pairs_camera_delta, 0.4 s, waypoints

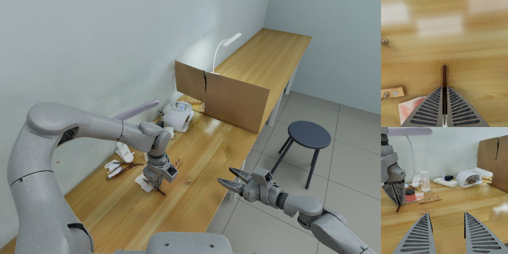R 150 203 947, -66 -19 73, 72 -44 54, 68. L -153 268 1011, -12 71 69, -60 51 -62, 5. Camera 878, 2 -76 -64

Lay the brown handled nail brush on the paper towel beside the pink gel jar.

R: position x=+0 y=+0 z=+0 rotation rx=+0.2 ry=+0.6 rz=+0.6 grip=+2 | L: position x=+1 y=+1 z=+0 rotation rx=+0.0 ry=+0.2 rz=+0.2 grip=+16
